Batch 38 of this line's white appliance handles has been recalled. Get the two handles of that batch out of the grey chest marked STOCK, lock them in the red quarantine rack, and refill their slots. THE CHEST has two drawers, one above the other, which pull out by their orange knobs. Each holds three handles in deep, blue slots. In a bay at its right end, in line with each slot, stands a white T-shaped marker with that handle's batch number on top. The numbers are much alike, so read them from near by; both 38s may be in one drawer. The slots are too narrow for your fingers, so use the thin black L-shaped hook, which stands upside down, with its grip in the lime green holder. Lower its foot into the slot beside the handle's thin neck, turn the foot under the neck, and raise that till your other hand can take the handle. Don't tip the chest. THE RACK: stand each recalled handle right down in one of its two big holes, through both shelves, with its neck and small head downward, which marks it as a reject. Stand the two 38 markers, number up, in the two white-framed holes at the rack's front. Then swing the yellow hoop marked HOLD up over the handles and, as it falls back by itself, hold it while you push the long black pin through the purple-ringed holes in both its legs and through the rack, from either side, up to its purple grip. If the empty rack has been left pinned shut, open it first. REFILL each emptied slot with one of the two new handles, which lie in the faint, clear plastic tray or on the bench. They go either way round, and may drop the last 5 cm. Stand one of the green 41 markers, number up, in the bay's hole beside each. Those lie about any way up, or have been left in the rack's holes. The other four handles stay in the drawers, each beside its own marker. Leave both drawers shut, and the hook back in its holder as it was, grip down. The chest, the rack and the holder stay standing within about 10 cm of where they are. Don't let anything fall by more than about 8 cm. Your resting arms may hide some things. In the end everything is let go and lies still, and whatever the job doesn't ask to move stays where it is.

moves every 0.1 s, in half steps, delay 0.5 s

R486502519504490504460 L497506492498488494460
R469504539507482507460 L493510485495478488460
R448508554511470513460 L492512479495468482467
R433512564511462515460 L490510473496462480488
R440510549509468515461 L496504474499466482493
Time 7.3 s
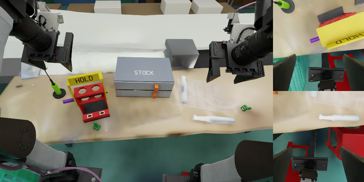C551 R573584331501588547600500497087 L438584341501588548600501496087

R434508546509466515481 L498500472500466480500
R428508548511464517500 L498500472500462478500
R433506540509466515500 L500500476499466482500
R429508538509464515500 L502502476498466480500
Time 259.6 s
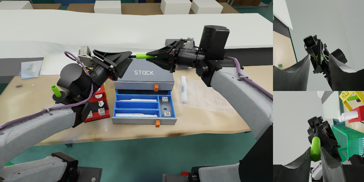C551 R514576351412515546507598480017 L498576351556474579493404473024

R502502500500500500524
R500502500500500500524
R500502500500500500519
hold
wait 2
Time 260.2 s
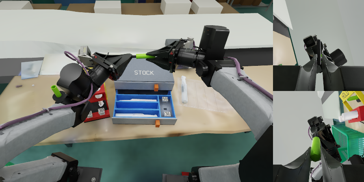C551 R514576351412515546507598480018 L498576351556474578493404473009

R529492508502502500500 L478498502501496512492
R557484515504504498500 L458496505502492522492
R571486532506496501500 L444486503507488532492
R572482550516490505500 L444478499509490537492
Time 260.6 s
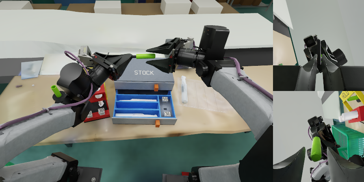C551 R514576351412515546507598480039 L498576351557474578494404473009

R552486542516484505500 L459480495511494531492
R518492545515478509500 L464484497512496529492
R488490553519474510500 L466492499506496530492
R475494564515472513500 L458496501505494532492
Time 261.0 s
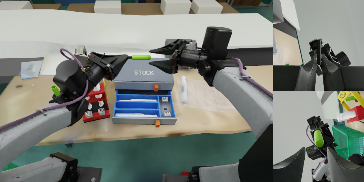C551 R518577352413517547507597478039 L493578353555482582502403477009

R479498542501478512500 L474488498508498523492
R460496529497480512500 L474486498510498525492
R444488529501480512500 L468492499506496528492
R427490538501478512500 L456492502507494532492
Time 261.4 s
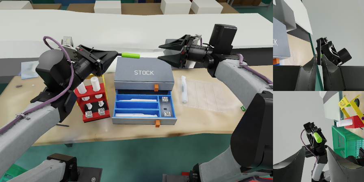C551 R525578362411510544505599487039 L484576354552490585520405477009

R421498535493480513500 L454488502509494533492
R420498529491484511500 L456488504507494536492
R420492525493486511500 L456490504507494536492
R446486523497492508500 L472492502508498527492
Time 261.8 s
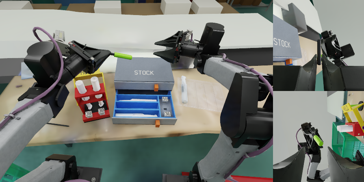C551 R520580370406502535501600495039 L477576355550498587533408479009

R446490529497496508500 L470496504506496526492
R441494533499498508500 L466502507502496528492
R423498535499496508500 L455500510503492532492
R440498529499498506500 L469500511504496524492
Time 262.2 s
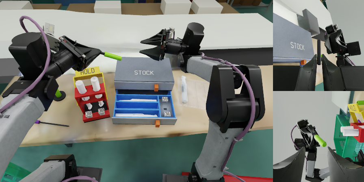C551 R505582374402496521495600496039 L468575356544507590551416481009

R442498531501498508500 L467504511502496526492
R439494535503498510500 L459510511498496528492
R423498537501496510500 L449510512499494532492
R440500527497496506500 L465506511502496526492
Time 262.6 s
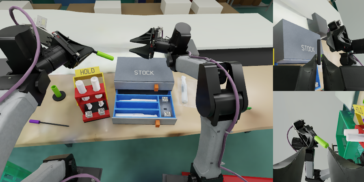C551 R496582375402493516493600496039 L463574356540510591560422482009

R450498526499498506500 L455516512500498530492
R458490530503500508500 L439528515497498534492
R464490529502502506500 L441528515497498532492
R476494520 L443534515495502533492
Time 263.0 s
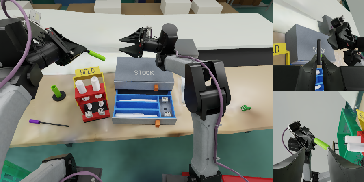C551 R485583378401490512490599497039 L456574357535516592571431485009

R487494515 L441536513495504535492
R497492516 L435540515493504535492
R497492516 L435548515493506535492
R497494516 L433550516493508535492
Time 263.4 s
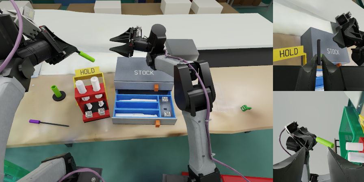C551 R476584380401488508487599496039 L447576359528522593581442489009

R497494516 L431552514491508537492
R499496512 L455536510494508527492
R499500508 L455534512494508527492
R500502506 L447538512494508529492
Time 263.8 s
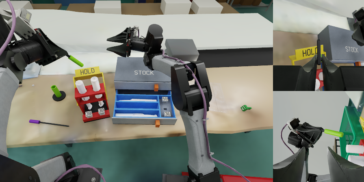C551 R474584381401487507487599496039 L435582361523532592590457493009

L431550516491506533492
L453542510492506523492
L451540510492506525492
L441540511492504529492
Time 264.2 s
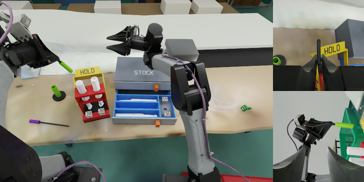C551 R474583382401487508486599497039 L426589362519539590595469493009

L427550514491502531492
L445546511490502523492
L454546508492502521492
L462542507494502519492
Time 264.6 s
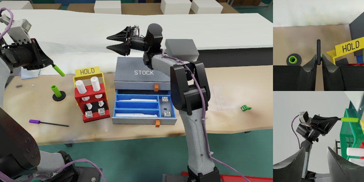C551 R474584383401486509486599496039 L417595364516545588598481492009

L464546507493500517492
L466548507493498515492
L474546504493498511492
L484550499492498505492
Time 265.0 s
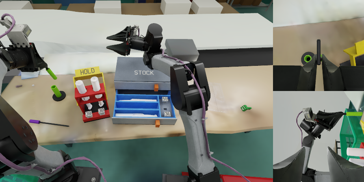C551 R474584383401486509486599496039 L408601365512550586599494490009

L490554497492498501492
L496558494492498499492
L498562494490498497492
L498562494490498495492
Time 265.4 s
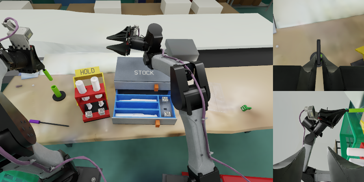C551 R474584383401486509486599496039 L403603367508551586599502489009

L498562494490498495492
L499556492492496495492
L501550492492498495492
L501544492492498495492
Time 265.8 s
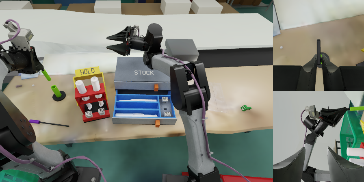C551 R474584383401486509486599496039 L402605367507551586599505489009

L501542492492498495492
L501542494492498497492
L501542494492498497492
L501534494494498497492
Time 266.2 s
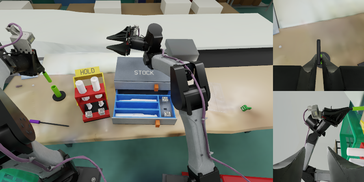C551 R474584383401486509486599496039 L401608367507551586599505489009

L502520496
L500508498
hold
hold
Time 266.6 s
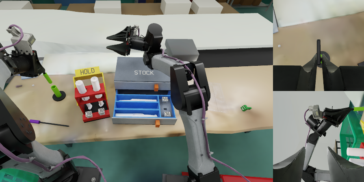C551 R474584383401486509486599496039 L401610367507552585599504489009

hold
hold
hold
hold
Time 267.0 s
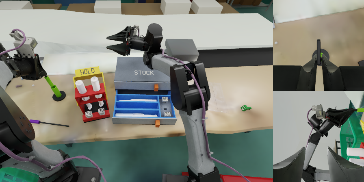C551 R474584383401486509486599496039 L401613366507554584599503490009

L502502502
L502504502498500498492
L502510502
L502514504496500496492
L502516504496500496492
L502516504496500496492
L502516504496500496492
L500520506496500496492
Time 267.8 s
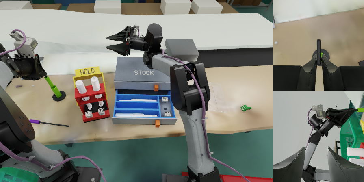C551 R474584383401486509486599496039 L401614367507554584599503490009

L500524506494500495492
L499524506494500497492
L500510504
hold
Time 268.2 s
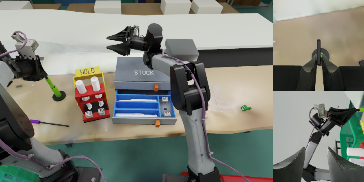C551 R474584383401486509486599496039 L401616367508555583599501490009

L500496502
L500496504
L502496504
L500496504
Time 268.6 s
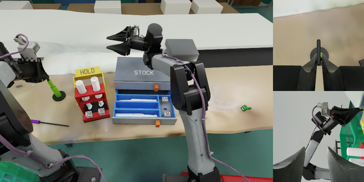C551 R474584383401486509486599496039 L401620367509558581599499490009

L500496502
L500496502
L500496502
L498496502
L498496502
L498496502
L500496502
L504494502504498502492
L508492501508496505492
L512500501508492505492
L514510495506490503492
L511526493502492502492
L509540493498494498492
L507540489496496498492
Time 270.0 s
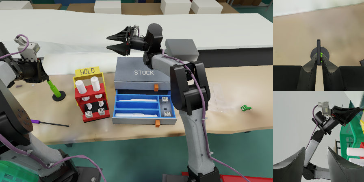C551 R474584383401486509486599496039 L401620368508558581600499491009

L505544490494496499492
L505544492
L505550492
L505548492
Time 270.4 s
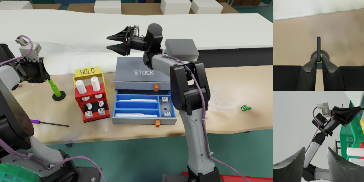C551 R474584383401487509486599496039 L402621369504554584600501494009

L503542490
L505538490
L505538490
L505538490
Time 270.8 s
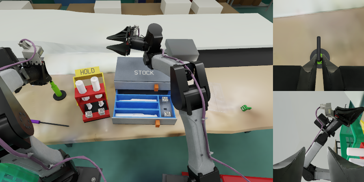C551 R474584383401487509486599496039 L402625369504554584600501495009

L501534488
L499528488
L499524488
L503522488
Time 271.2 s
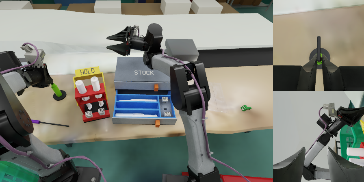C551 R474584383401487509486599496039 L402627369503554584600501495009

L503520488
L503520488
L503520488
L503518490
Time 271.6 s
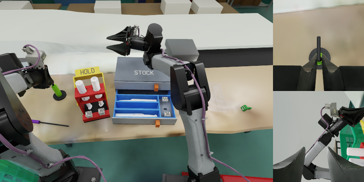C551 R474584383401487509486599496039 L402629369503555584600501495009

L501516490
L501514490
L501512492
L501508494
L500506496
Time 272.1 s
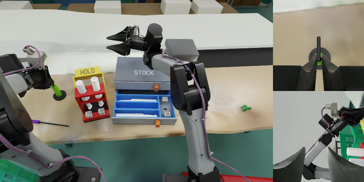C551 R474584383401487509486599496039 L402630369503554584600501495009

L500504496
L500504496
hold
hold
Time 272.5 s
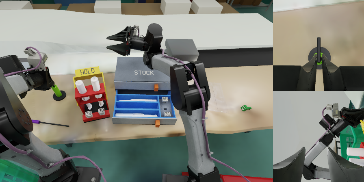C551 R474584383401487509486599496039 L402631368504555583600502494009

hold
hold
hold
L502500500500498498523
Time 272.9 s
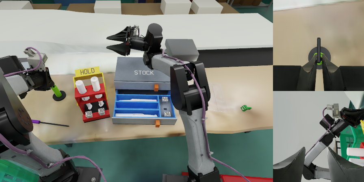C551 R474584383401487509486599496039 L402632368503555583600502495009

L500500500500498498523
L500496504502498500518
L499484512506500503500
L499484512506502503500
L499484510506502503500
R513496517502512498512 L501480488506502503500
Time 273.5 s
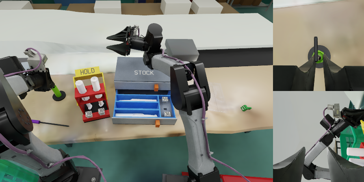C551 R474584383401487509486599496039 L402633366503557582600501496022

R529492536504524496512 L499474466508502503500
R546484548509536491507 L500474448506502503500
R567472559517548489500 L501474444506504505500
R581464555525552484500 L507490463504506504500
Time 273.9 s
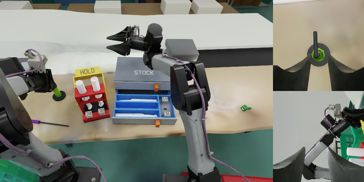C551 R474584383401487509486599496039 L402634366502557582600500497031

R584462549528552480500 L508504481500508502500
R584476541526550474500 L509504491500508500500
R585490537524548470500 L508500495500508500500
R589502529521546464500 L508500495500506500500
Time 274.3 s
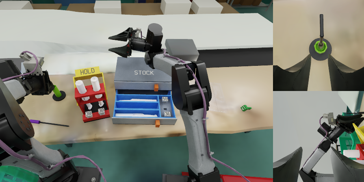C551 R478588389402494521492599491051 L400632360500556583600501500031

R592508522519544462500 L508500495502506502500
R596510514519540458500 L506498498502506502500
R597512506516536456500 L506498498502506502500
R572504502517526466500 L504494500502506502500
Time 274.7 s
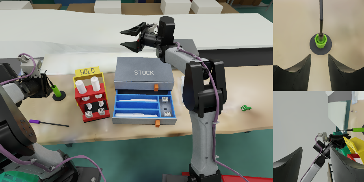C551 R490586397410504543503600497051 L401632358500556583600501499031

R570508494515522465500 L502496498
R575518484507522461500 L502496498
R567514484505518467500
R575508482509518465500
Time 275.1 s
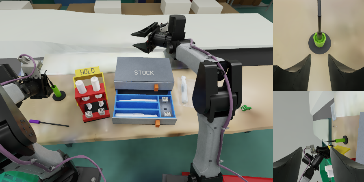C551 R502590400420519557520598496051 L401633357501556583600500499031

R578514473505518461500
R570514472503514466500
R572514470505512463500
R577520459501512462500
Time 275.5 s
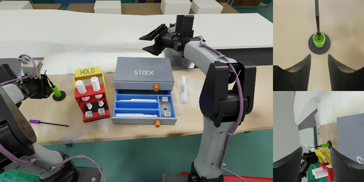C551 R513595399431531565536593494051 L401632357502556583600501496031

R571520460499510464500
R573516456499510462500
R574518450499508460500
R570518448497506462500
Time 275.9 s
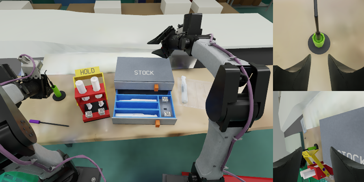C551 R523598397441543569550586489051 L402632357503556583600501496031

R572516446497504462500
R573520440493502462500
R569522438493500464500
R571526442491498461500
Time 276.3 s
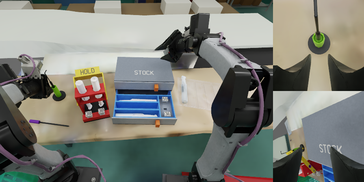C551 R533603390452555569563576483051 L402632357503556583600501496031

R571532442487496459500
R560526455489496465500
R564532469489496463500
R568542474485494459500
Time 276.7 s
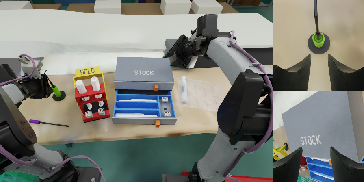C551 R543606382463566565574563478051 L402632357503556583600501496031

R557532483487494467500
R557544505487494467500
R558558519483492467500
R552558520483494469500
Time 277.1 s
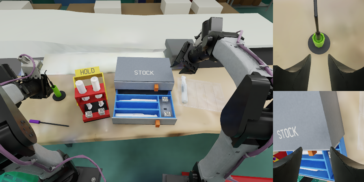C551 R552612374474577558584548475051 L402632357503556583600501496031

R554566518481492469500
R556564517481490467500
R554558520484490471500
R547560512484490473500
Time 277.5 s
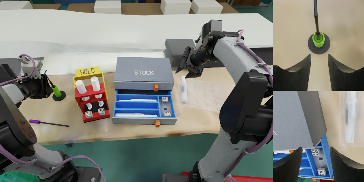C551 R559619373485586549592530475051 L402632357503556583600501496031

R541554509486492477500
R537548505488494481500
R532540503489496485500
R526530502493496487500
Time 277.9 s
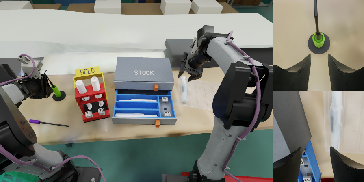C551 R566630376495592539596515478051 L402632357503556583600501496031

R522524502495498490500
R518522500497500492500
R514526501498500494500
R514528499
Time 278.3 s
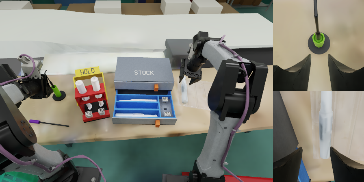C551 R569638377500594533598506481051 L402632357503556583600501496031

R512534495496502496500
R511538491494502497500
R511538485492502497500
R511536483492502497500
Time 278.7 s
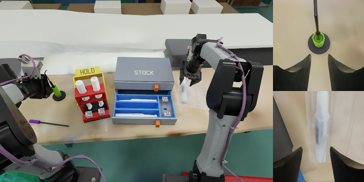C551 R571641378503595532599503483051 L402632357503556583600501496031

R511530485492502497500
R511528485492502497500
R511526485494502497500
R511524485494502497500
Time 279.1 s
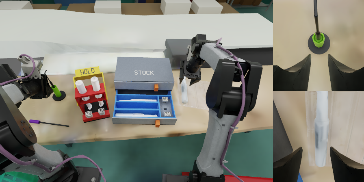C551 R571642380503594533599503483051 L402632357503556583600501496031

R509520487494502499500
R505512492
R502506496
R500504498
